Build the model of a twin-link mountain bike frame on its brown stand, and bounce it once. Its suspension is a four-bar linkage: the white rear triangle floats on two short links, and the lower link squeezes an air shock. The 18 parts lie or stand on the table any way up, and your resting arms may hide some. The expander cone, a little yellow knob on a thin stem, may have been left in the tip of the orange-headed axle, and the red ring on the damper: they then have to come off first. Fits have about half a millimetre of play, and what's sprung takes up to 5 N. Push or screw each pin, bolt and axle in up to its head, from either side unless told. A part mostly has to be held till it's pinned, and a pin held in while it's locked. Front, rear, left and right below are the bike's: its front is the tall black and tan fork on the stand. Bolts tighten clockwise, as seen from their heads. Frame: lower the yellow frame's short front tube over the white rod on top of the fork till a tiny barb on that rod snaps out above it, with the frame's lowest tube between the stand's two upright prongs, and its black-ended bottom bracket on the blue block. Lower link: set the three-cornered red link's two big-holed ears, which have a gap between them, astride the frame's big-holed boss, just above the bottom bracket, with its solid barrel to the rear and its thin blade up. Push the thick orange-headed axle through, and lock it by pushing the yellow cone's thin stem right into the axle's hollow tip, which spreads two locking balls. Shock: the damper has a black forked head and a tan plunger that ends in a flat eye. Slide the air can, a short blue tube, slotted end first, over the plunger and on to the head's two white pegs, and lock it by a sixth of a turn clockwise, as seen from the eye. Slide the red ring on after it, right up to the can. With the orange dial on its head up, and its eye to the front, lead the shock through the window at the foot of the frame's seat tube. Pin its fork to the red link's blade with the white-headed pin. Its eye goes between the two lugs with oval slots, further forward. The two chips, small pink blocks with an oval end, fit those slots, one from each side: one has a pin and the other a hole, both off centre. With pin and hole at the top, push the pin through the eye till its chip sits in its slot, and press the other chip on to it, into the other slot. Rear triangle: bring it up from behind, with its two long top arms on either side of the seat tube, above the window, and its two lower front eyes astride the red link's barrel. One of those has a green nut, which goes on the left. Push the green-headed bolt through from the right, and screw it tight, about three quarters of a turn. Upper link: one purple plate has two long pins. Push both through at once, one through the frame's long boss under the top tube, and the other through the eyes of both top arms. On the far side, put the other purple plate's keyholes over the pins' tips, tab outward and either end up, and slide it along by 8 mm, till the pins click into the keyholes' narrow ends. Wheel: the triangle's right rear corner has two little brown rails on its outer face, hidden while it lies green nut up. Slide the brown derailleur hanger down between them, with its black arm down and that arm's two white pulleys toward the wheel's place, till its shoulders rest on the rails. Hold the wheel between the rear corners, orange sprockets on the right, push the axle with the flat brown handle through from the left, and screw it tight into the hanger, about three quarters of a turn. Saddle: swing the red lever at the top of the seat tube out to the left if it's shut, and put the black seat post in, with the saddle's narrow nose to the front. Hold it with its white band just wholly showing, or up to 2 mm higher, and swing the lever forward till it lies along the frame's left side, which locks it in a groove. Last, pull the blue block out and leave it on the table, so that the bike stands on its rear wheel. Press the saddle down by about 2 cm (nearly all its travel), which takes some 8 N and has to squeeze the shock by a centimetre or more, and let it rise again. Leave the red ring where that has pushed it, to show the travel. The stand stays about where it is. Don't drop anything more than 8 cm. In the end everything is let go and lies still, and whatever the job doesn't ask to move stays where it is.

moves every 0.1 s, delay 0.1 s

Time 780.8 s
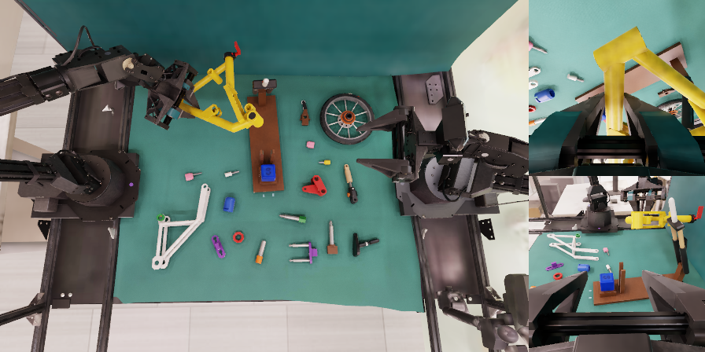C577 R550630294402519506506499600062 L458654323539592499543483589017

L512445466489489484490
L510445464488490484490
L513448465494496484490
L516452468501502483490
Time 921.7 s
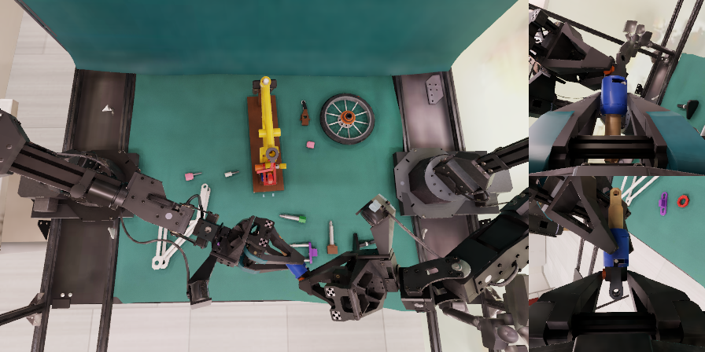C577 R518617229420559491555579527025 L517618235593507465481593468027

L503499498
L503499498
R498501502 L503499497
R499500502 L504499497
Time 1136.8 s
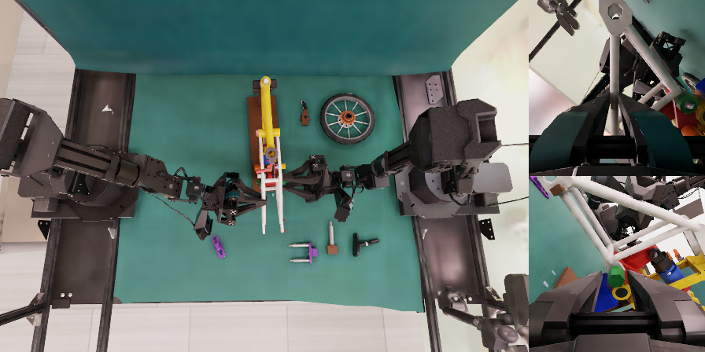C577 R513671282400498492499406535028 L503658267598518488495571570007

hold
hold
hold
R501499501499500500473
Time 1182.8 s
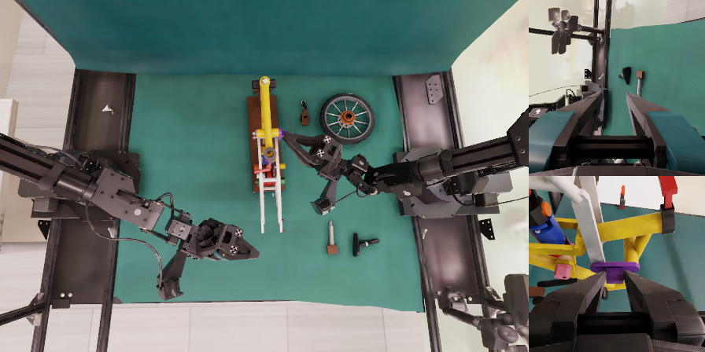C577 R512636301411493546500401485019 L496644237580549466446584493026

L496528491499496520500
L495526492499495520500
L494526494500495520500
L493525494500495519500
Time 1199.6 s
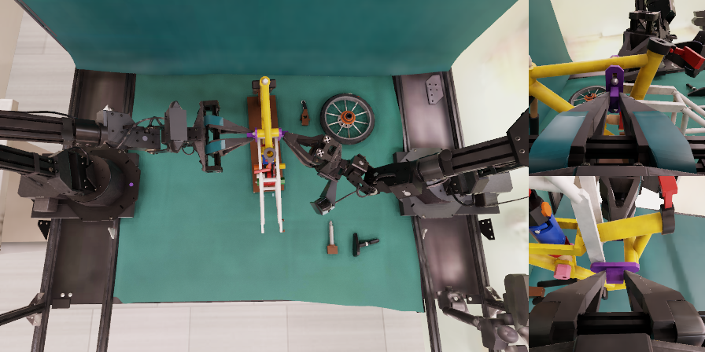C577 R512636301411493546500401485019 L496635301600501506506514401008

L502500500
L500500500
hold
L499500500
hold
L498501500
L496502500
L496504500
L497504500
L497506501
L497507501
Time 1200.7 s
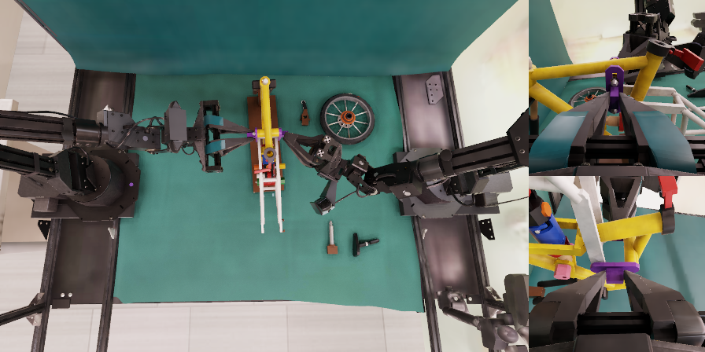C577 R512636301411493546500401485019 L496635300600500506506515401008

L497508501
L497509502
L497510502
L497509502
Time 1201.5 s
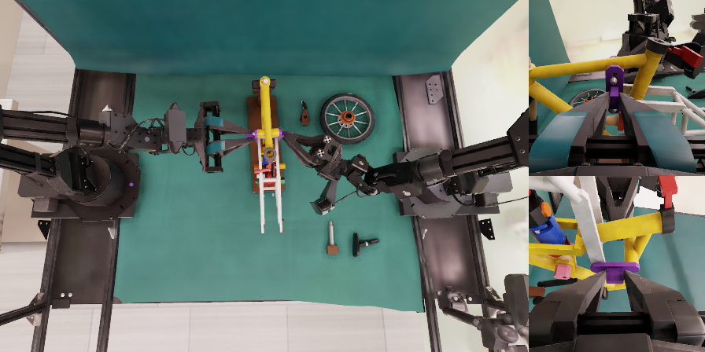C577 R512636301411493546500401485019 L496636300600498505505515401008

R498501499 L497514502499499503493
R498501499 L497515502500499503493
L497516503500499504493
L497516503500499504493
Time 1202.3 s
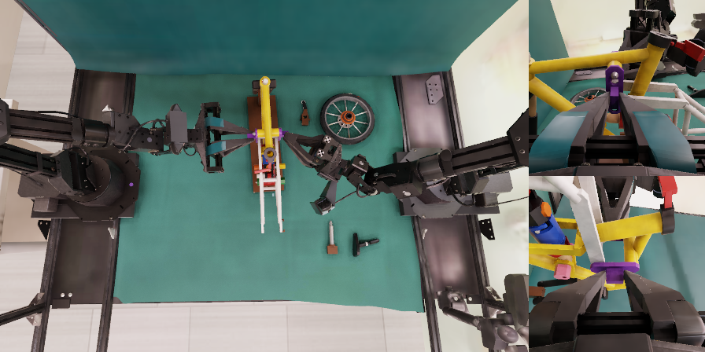C577 R512636301411493546500401485019 L496637301600497506506515401008

L497513502499499504493
L496513501500499504493
L496513501500500504493
L496513501499500504493
L496513502499499504493
L497513501499499504493
R499500500500500500514 L497510501500500503514
R499500499500500500514 L498507501500500502514
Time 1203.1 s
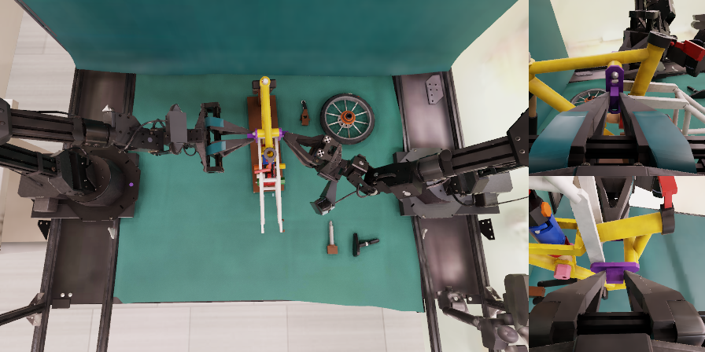C577 R512636301411493546500401485020 L496637301600497506506515401009

R499501500500500500511 L498504501500500501511
L498498501
R500498500 L499497501500499499500
L499497501
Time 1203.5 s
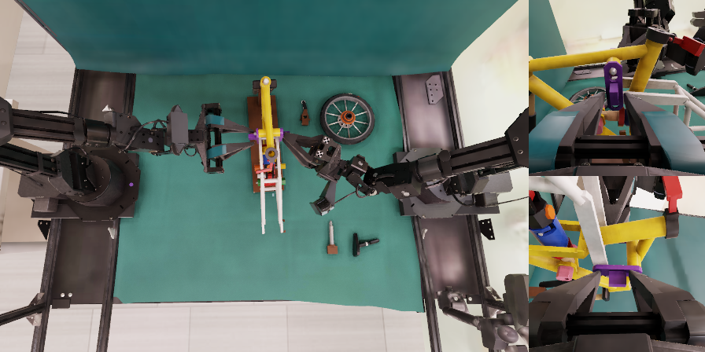C577 R512637301411494546499401485031 L496638301600498505505515401021

L498497501
L498497500
L498498499
L499498500
L499498500
L499498499
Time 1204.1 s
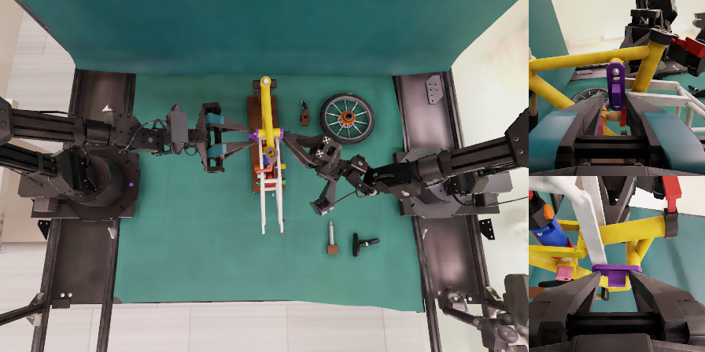C577 R512637301411493546500401485031 L496638301600497506506515401021

hold
hold
hold
hold
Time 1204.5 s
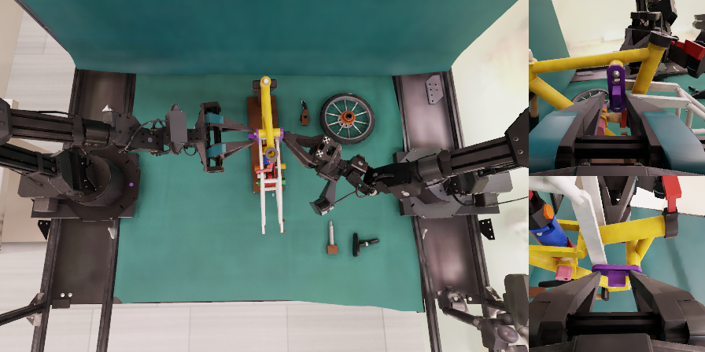C577 R512637301411493546500401485031 L496637301600497506507515401021

R507499497 L493502499
R514500493 L486502499
R524504486501498499500 L482502499
R530509480502496497500 L481502501499500501500
R524518479504492491507 L481502502
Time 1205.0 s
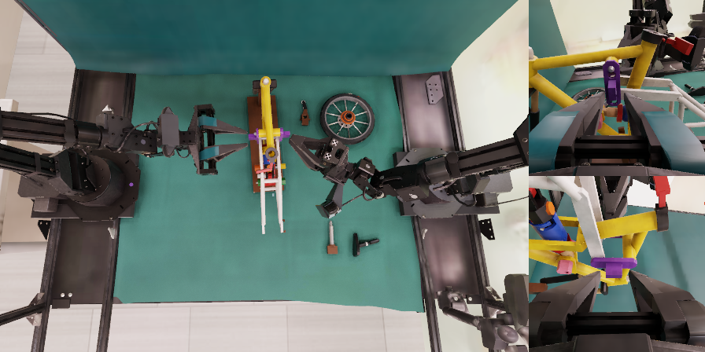C577 R517637299411493545501401485031 L492637299600497505505515401021

R516526479506489486507 L481503503
R512532481507488483500 L488503503
R511535481507487482500 L494503504
R513535480507486482500 L498503504
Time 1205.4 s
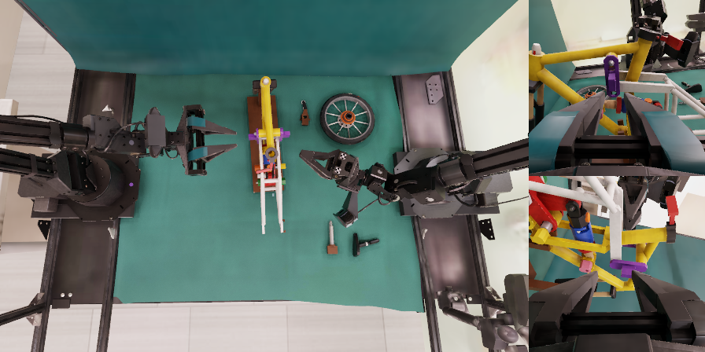C577 R522644292406503535490403479038 L486637299600497505505515401021

R515537481508486482500 L499504504
R518537483508486482500 L499504504
R520538484508486481500 L499504504
R522538486509487481500 L500503503
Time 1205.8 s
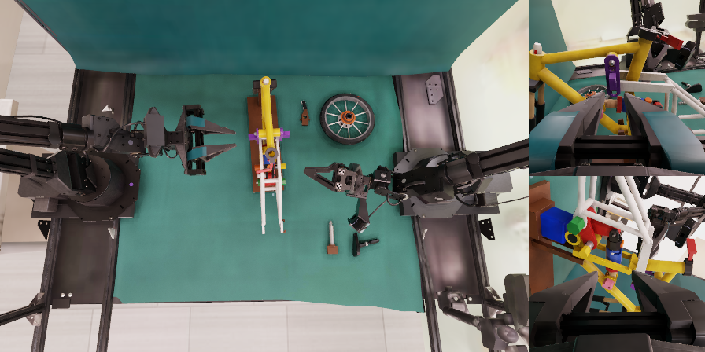C577 R527656284404521517475409467038 L486637300600497505506515401021

R524538488509488482500 L500503502
R518535492508489481500 L501503501
R511532496507489480500 L501502501
R501524506507492478500
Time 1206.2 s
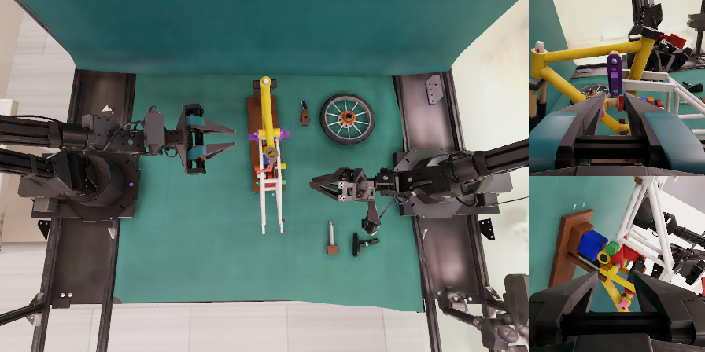C577 R532666280408539506462419455038 L486637300600497505506515401021

R493516513508493478500
R492509521509495479500
R495506526509495479500
R500503531510497479500
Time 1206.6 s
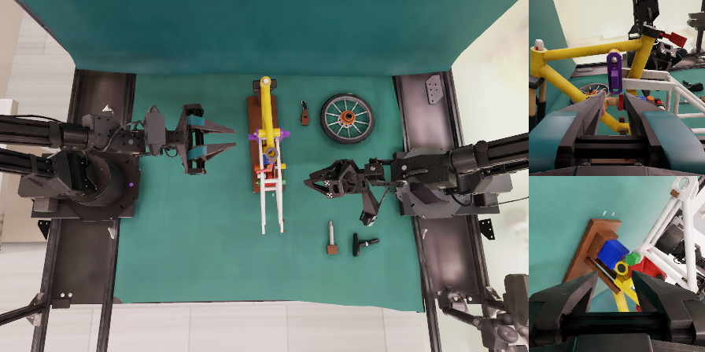C577 R530669285418557504450432446038 L486638300600497506506514401021

R504501535510498478500
R509498538510500479500
R513495540510501480500
R511497529508500486500
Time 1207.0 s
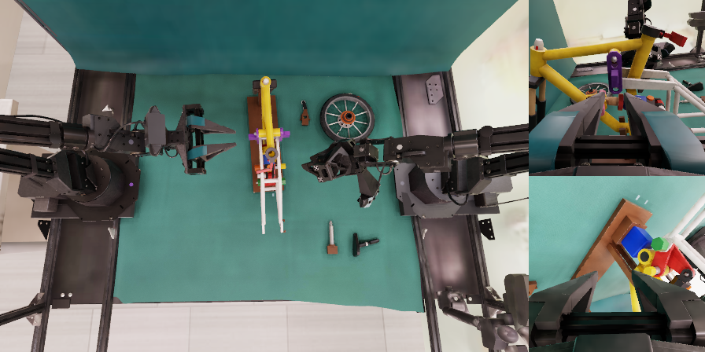C577 R530668296434574510437452439038 L486638300600498506506514401021

R513495529507501487500
R516493531508501485500
R515494530507502486500
R518493531506503486500
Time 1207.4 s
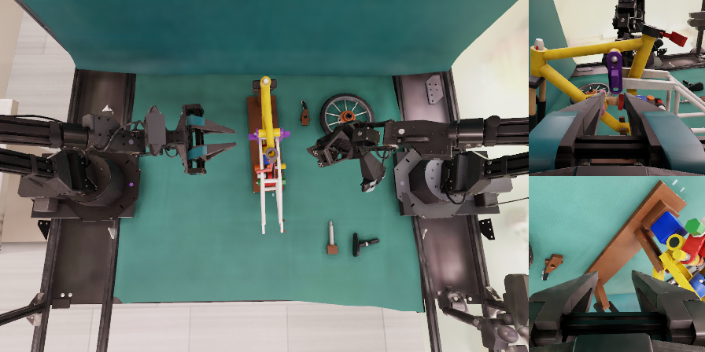C577 R535665308448583519428470437038 L486638300600498506506514401021

R521490531506503486500
R522490530506503486500
R524488530506504486500
R525487530506504486500
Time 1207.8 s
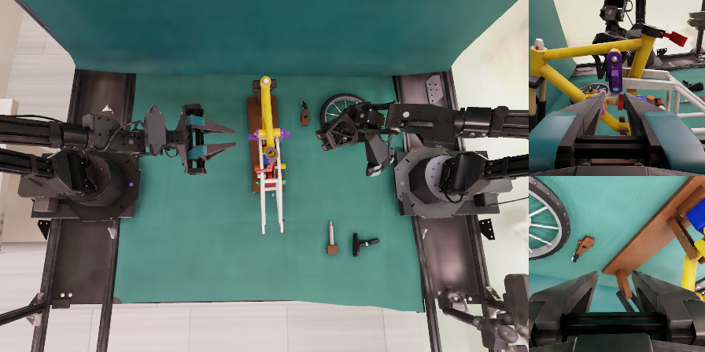C577 R541661317460588526423483439038 L486638300600498506506514401021

R526487529506504486500
R528486528505505486500
R529484527505506486500
R529484526504506486500
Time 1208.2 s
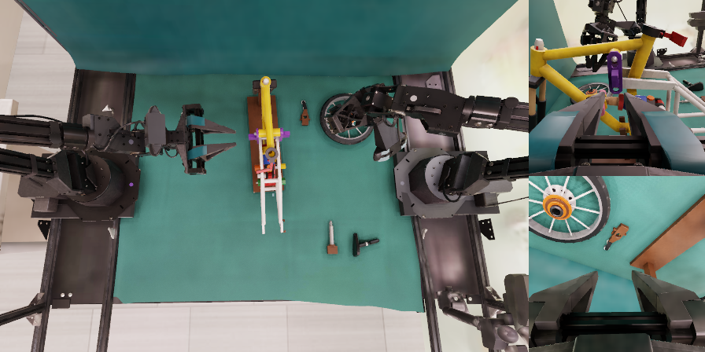C577 R549656326475590534417498444038 L486638300600498506506514401021

R515497521498509489500
R502509516493512492500
R489523508488515495500
R482530504486515497500
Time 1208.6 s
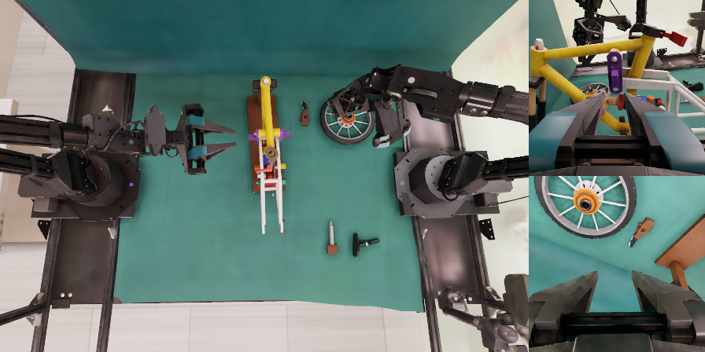C577 R551655333489594532410504456038 L486638300600498506506514401021

R479534501486516498500
R478536501486516498500
R479536500486516498500
R482534500487514498500
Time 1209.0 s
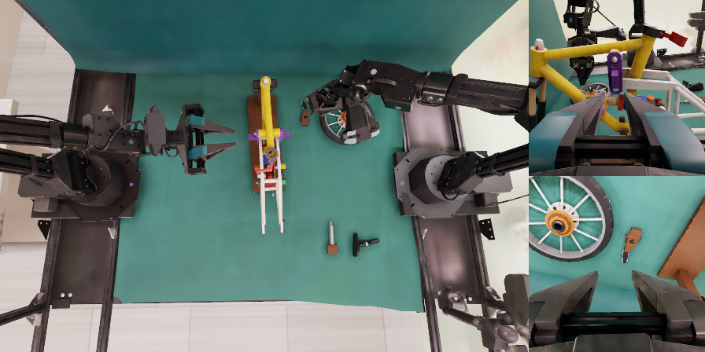C577 R544665333494598520404499472038 L486638300600498506506514401021

R488526500490511498500
R492522500492509498500
R494519500493508498500
R495517500494507498500
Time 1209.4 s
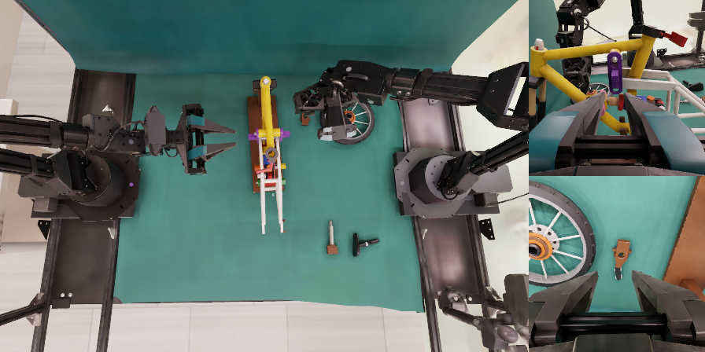C577 R538675333497600509401498487038 L486638300600498506506514401021

R496514499495506498500
R498511499496504498500
R498509499496503499500
R499509499496503499500
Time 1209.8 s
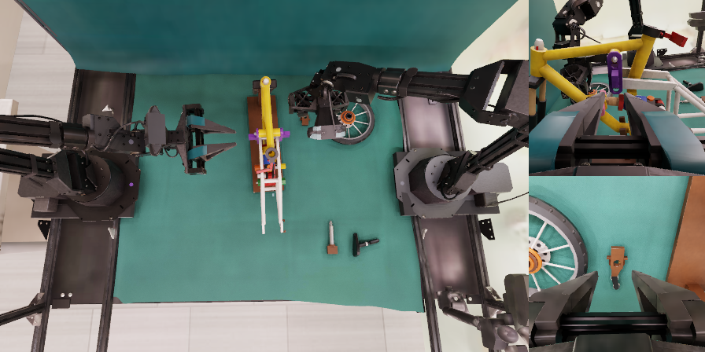C577 R536679333498600505400498493038 L486638300600498506506514401021

R500509500496504498500
R500508500496504498500
R499508500497503498500
R501505500498502499500
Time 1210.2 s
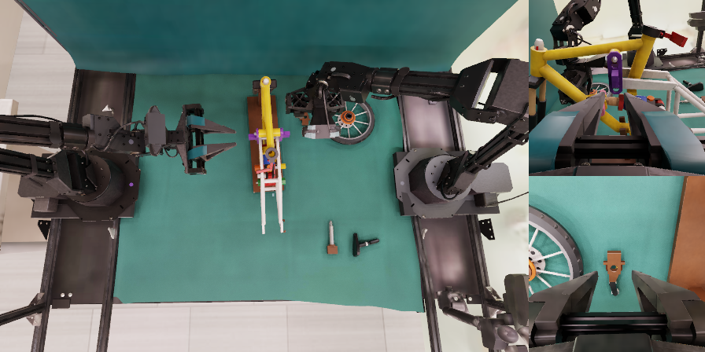C577 R534681333499600502400499497038 L486638300600498506506514401021

R502503499
R503502500
R503502500
R504502500
R504502499
R503501500
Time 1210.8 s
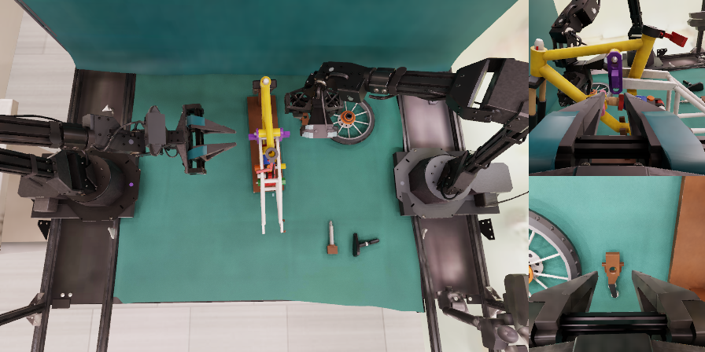C577 R534682333498600501400498499038 L486638300600498506506514401021

R503501499
hold
hold
hold
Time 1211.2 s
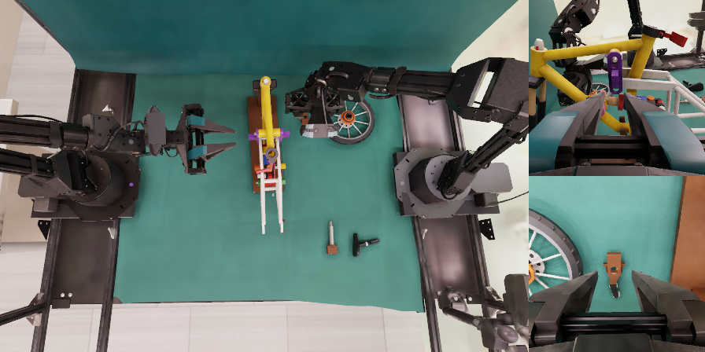C577 R534682333499600501400499499038 L486638300600498506506514401021

R501506499
R501512500500500499500
R500516500
R500517500501500498500
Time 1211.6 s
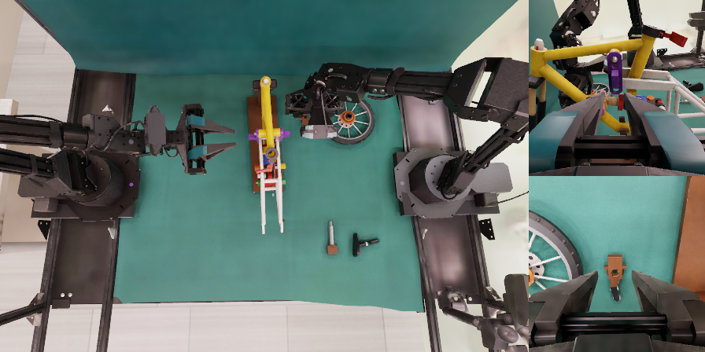C577 R535684333500600500400500499038 L486638300600498506506514401021

R500516500
R500515499
R500512498
R499510499
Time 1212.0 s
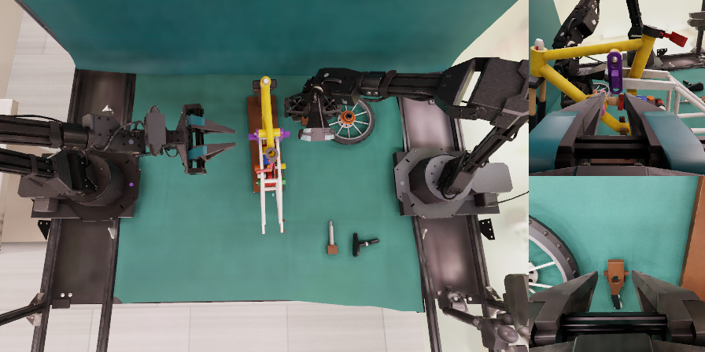C577 R535690334501600501400501499038 L486638300600498506506514401021

R499510498
R499509498
R500507498
R500507498
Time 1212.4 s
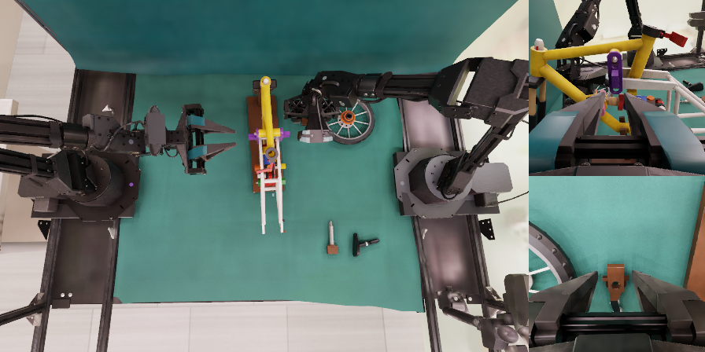C577 R535692334501600501400501499038 L486638300600498506506514401021

R500505498
R500504498
R499502498
R499502498
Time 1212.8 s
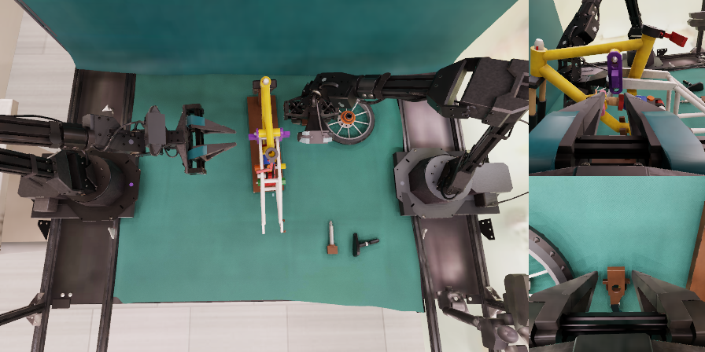C577 R535693334501600501400501499038 L486638300600498506506514401021

R499501498
R499501498
hold
R499500498
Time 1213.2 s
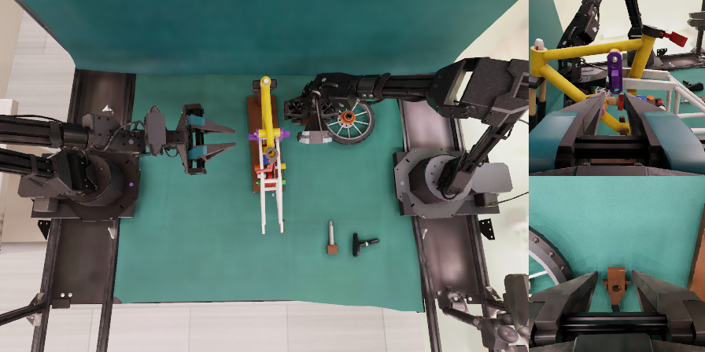C577 R535694334501600501400501499038 L486638300600498506506514401021

R499500498
hold
hold
hold
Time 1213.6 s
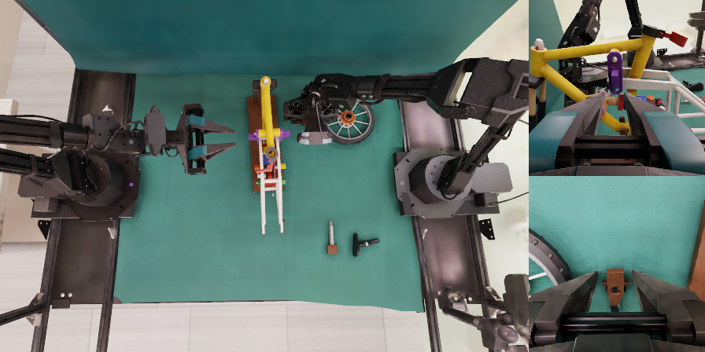C577 R535694333501600501400501499038 L486638300600498506506514401021

hold
R500500500500500500463
R500500500500500500463
R500500500500500500477
R500500500500500500482
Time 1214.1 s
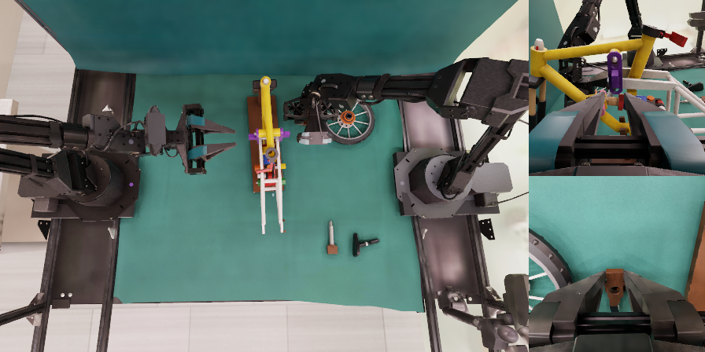C577 R535694333501600501400501499019 L486638300600498506506514401021

R500500500500500500482
R500500500500500500482
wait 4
R500492500
R500485500
R497469502501500502490
R493456504504500504490
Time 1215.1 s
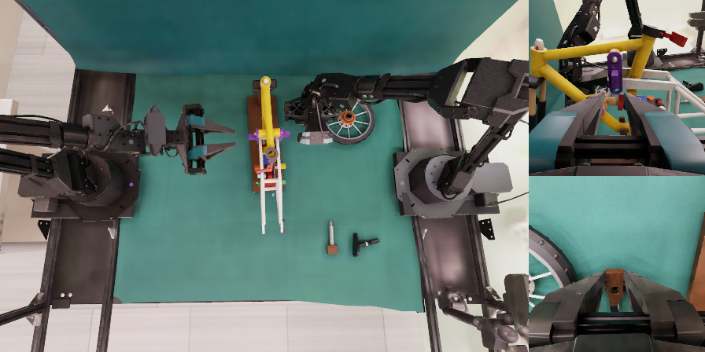C577 R536692333502600501400503499019 L486638300600498506506514401021

R487443506509499509490
R482437507513499513490
R481434506515498516490
R482434505515498517490
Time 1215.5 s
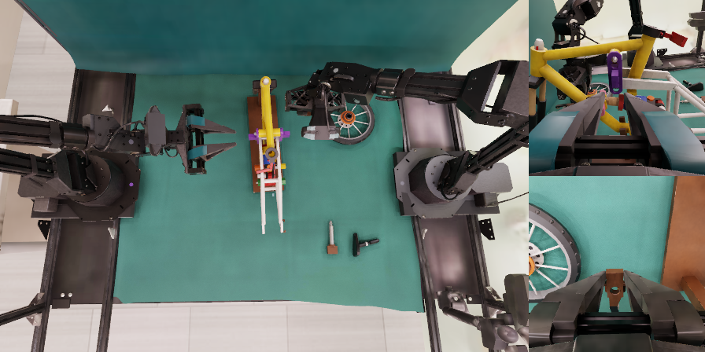C577 R533675334493599510400494498019 L486638300600498506506514401021

R485434503515499518490
R488435502515499518490
R493434499515499518490
R495434497514499518490
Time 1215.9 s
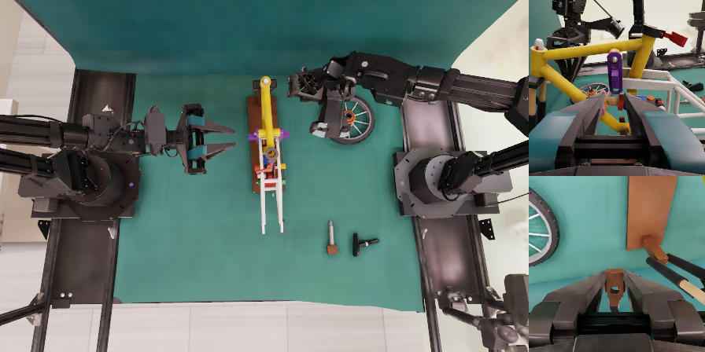C577 R528653335474593527404474494019 L486638300600498506506514401021

R498433495513499518490
R500433494513499518490
R503434492513499519490
R505434491512499519490
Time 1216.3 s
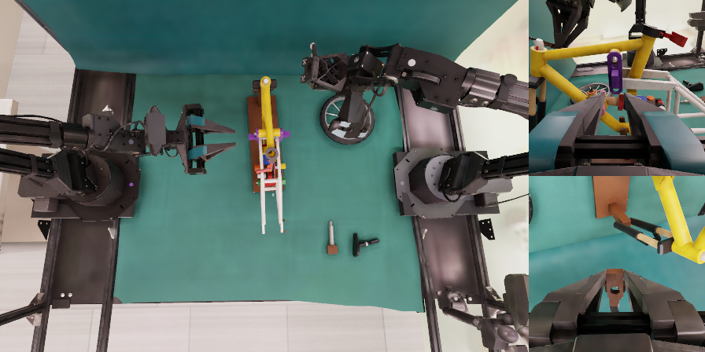C577 R529627332453578541412453487019 L486638300600498506506514401021

R509435489511498519490
R512436489511498519490
R511441486509498520490
R510445484507498520490
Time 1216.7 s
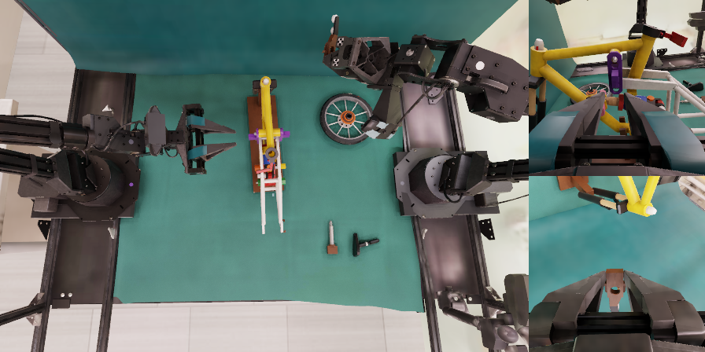C577 R533608328438562548424439480019 L486638300600498506506514401021

R494467478500496519490
R478486473493494517490
R477499480493495510490
R476503479491495509490
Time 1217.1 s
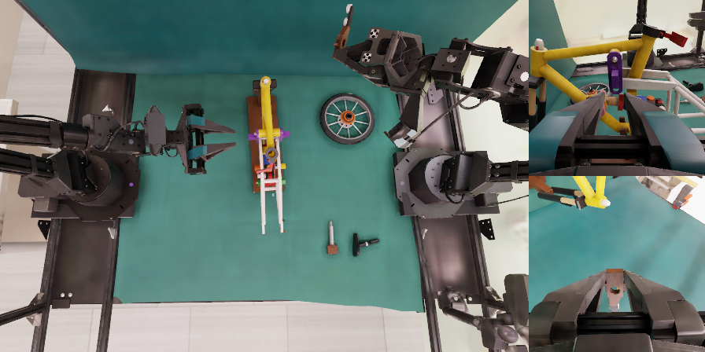C577 R531597321424547545440423478019 L486638300600498506506514401021

R473507476489495510490
R476506479491495508490
R475507476489495508490
R473508473486495510490
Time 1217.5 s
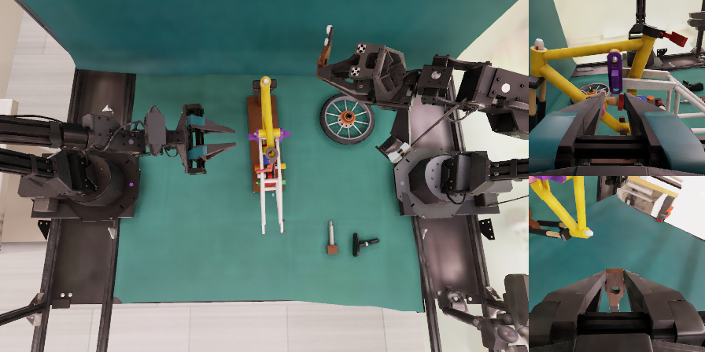C577 R524599312417543534450415485019 L486638300600498506506514401021

R479505479490496508490
R479505476489496508490
R477506473486495509490
R474506466482494510490
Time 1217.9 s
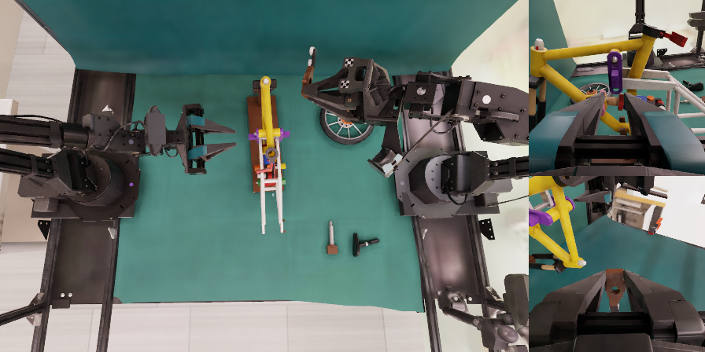C577 R517601303411539523459409496019 L486638300600498506506514401021

R475506465481495510490
R477506465481495510490
R479506465481495510490
R481505466480496509490
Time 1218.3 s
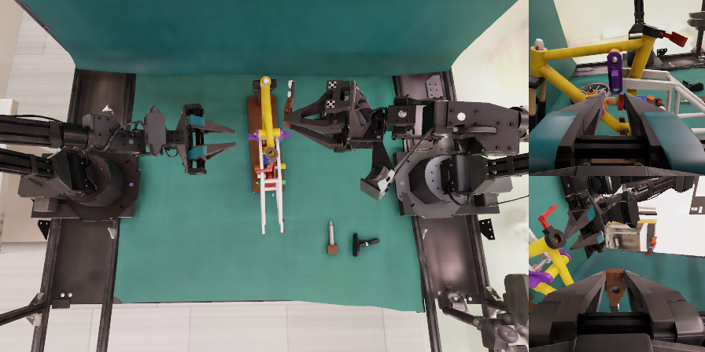C577 R509603291406532509469406515019 L486638300600498506506514401021

R482504466480496509490
R484505467480496508490
R486504467480496508490
R488504468479497508490
